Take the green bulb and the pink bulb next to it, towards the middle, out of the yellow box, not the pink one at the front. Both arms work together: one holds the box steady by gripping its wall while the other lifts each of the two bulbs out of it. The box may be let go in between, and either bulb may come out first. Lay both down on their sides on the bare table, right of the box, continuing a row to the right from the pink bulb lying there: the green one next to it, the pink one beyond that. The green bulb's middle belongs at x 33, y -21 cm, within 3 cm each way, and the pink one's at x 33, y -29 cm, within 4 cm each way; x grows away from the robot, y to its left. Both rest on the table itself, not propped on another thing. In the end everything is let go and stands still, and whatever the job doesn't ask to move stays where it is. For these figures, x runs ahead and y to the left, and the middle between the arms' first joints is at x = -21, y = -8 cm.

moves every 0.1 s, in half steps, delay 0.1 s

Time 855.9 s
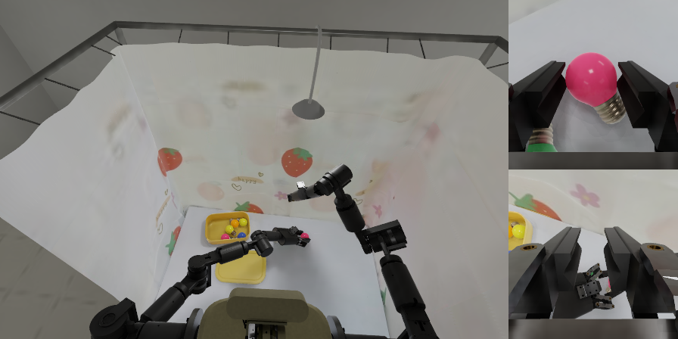C548 R546727415489586550598500521020e599700348 L567797404574561530550482415048e446729339

L500500500
L496478498
L492460498e470470532
L484442499e458462540
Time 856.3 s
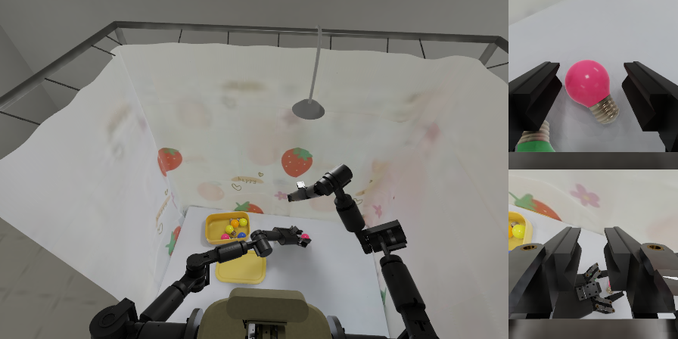C548 R546727415489586550598500521020e599700348 L567794403574561530550481415053e444727341

L480432497
L474424495
L472420493
L478438495
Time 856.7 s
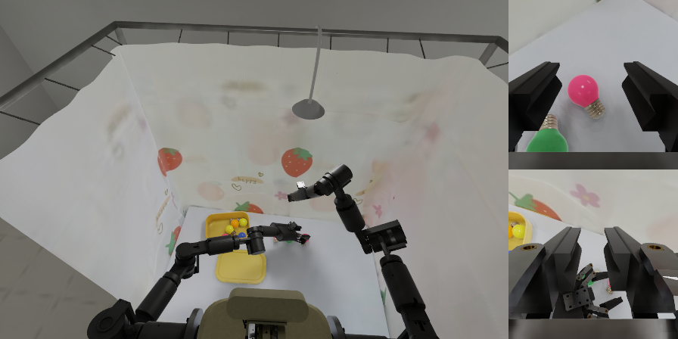C548 R546727415489586550598500521020e599700348 L563780401574561529549481415053e434721348

L484458497
L492478498
L498494502
hold
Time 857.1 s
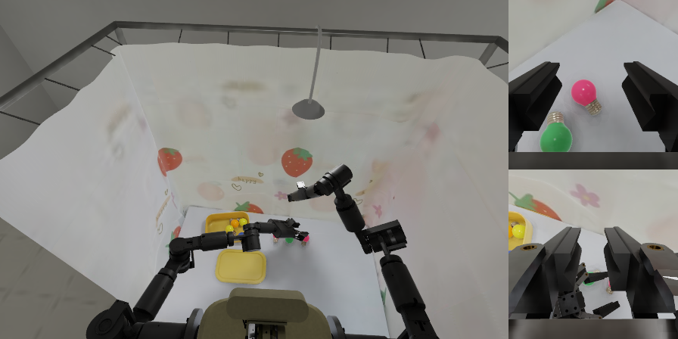C548 R546727415489586550598500521020e599700348 L560773400574561530549482415053e429717351

hold
hold
hold
hold
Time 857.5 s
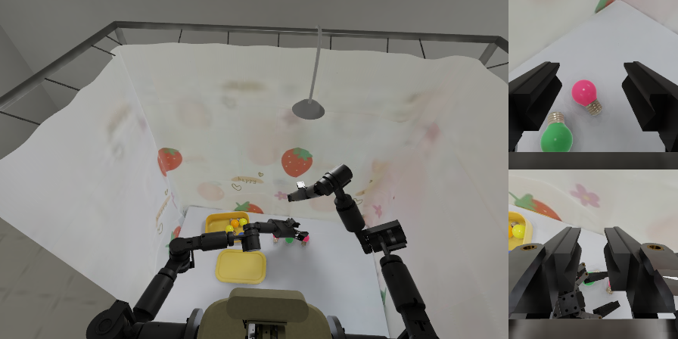C548 R546727415489586550598500521020e599700348 L560773400574561530549482415053e429717351

hold
hold
hold
hold
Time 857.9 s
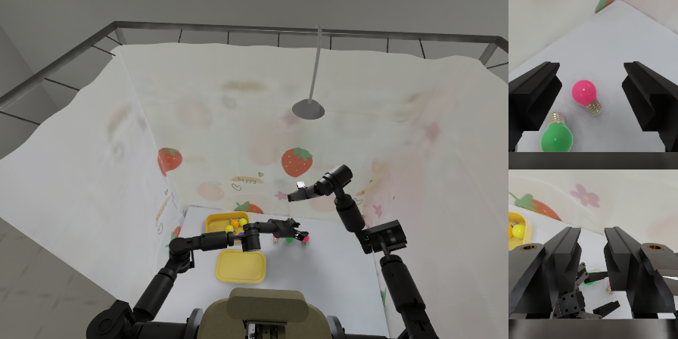C548 R546727415489586550598500521020e599700348 L560773400574561530549482415053e429717351

hold
hold
hold
hold
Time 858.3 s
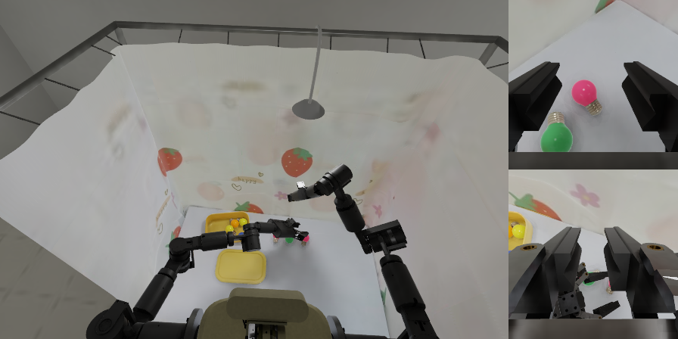C548 R546727415489586550598500521020e599700348 L560773400574561530549482415053e429717351

done
